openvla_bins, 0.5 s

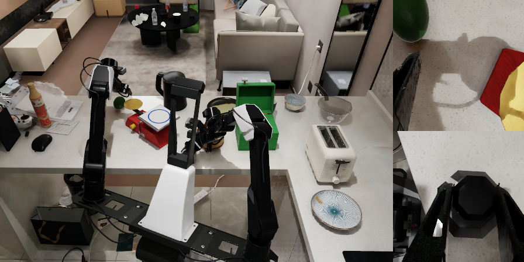R -32 61 1362, -66 35 66, 41 -57 71, 30. L -371 -195 1580, 20 24 95, 94 21 -25, 79. Camera 1003, -1 -77 -63

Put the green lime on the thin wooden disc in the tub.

131 111 113 127 132 128 0 105 123 168 124 109 112 214
